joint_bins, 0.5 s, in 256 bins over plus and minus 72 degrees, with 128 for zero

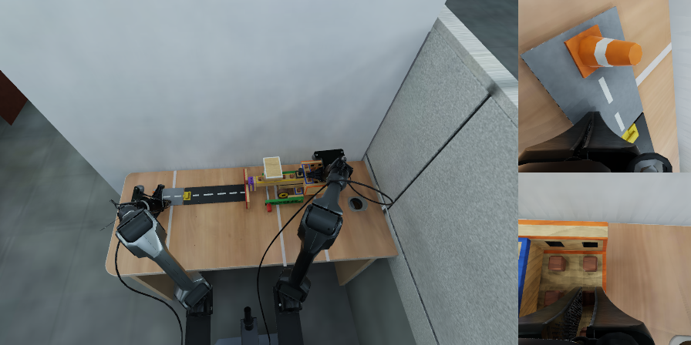R joints -30 107 -79 19 43 -43, 424 -325 106, 49 1 -87, 5 -100 2, 13. L joints 40 115 -62 -58 46 22, 374 319 16, 57 -31 -76, 70 -30 65, 0. Camera -173 -37 1026, 56 -3 -83, -4 -100 0

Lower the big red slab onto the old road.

127 129 127 128 128 127 0 128 128 128 128 128 128 0
